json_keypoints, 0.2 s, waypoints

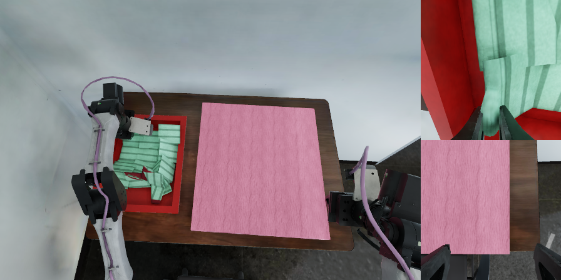R 267 -290 307, 46 1 -89, 2 -100 0, 69. L 535 354 83, 25 4 -97, -97 0 -25, 11. Camera 101 24 951, 43 3 -90, 7 -100 0
{"right": {"points": [211.6, -291.6, 413.5, 266.6, -246.2, 307.4, 268.1, -334.8, 307.2]}, "left": {"points": [505.9, 349.3, 199.0, 520.1, 353.6, 78.9, 550.6, 353.5, 86.6]}}

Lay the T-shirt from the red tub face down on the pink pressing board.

{"right": {"points": [211.6, -291.6, 413.6, 266.7, -250.1, 307.4, 268.0, -330.8, 307.2]}, "left": {"points": [484.6, 337.3, 252.3, 500.1, 346.9, 132.9, 526.1, 345.4, 139.2]}}
